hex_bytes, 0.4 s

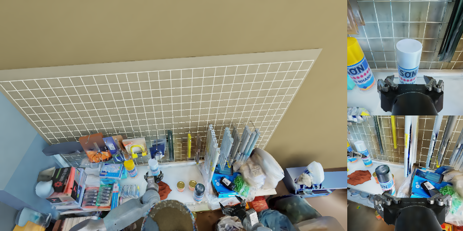R 275 1085 384, -29 56 77, 93 -1 36, 104. L -174 1168 606, -7 54 84, 100 0 8, 85. Camera 1283, -2 71 70, 100 3 0

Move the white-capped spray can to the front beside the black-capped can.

80080080080080080000085E7FE8C58078048032C0
